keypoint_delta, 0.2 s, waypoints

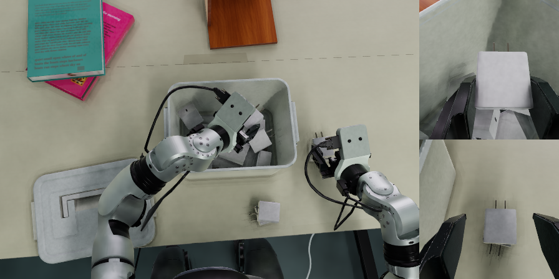R 242 821 226, -18 65 74, 98 4 20, 60. L 78 805 273, 59 60 54, 71 -7 -70, 40. Camera 918, 0 96 28, 100 0 0

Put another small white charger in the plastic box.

R501516496497503497506502498 L515512500491501508509500490
